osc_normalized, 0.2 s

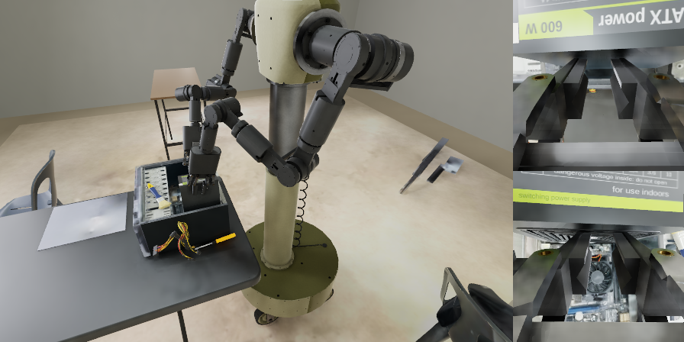R 438 -44 239, 19 47 -86, 98 -3 19, 19. L 439 77 254, 19 -24 -95, -98 3 -20, 20. Base. Camera 501 886 876, -28 -78 -56, -94 34 0

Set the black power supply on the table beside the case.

[0.013, 0.007, 0.044, -0.004, -0.004, 0.002, 0.50, 0.010, -0.011, 0.037, -0.013, 0.002, 0.001, 0.48, 0.000, 0.000, 0.000]
